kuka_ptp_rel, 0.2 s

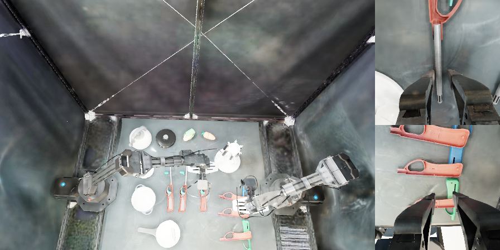R joints 22 -18 41 -1 68 112, -92 -247 130, 0 0 -100, 1 -100 0, 22. L joints 12 42 -20 -2 61 102, 109 -74 15, -1 -13 -99, -1 99 -13, 17. Camera -206 45 1264, 42 -2 -91, 2 -100 3

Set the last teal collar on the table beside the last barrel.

R: PTP_REL {A1 -0.28, A2 6.40, A3 -5.67, A4 0.01, A5 -0.73, A6 -1.08}
R: GRIP(21.2)
L: PTP_REL {A1 0.39, A2 -4.24, A3 3.63, A4 0.06, A5 0.56, A6 -5.31}
L: GRIP(17.7)
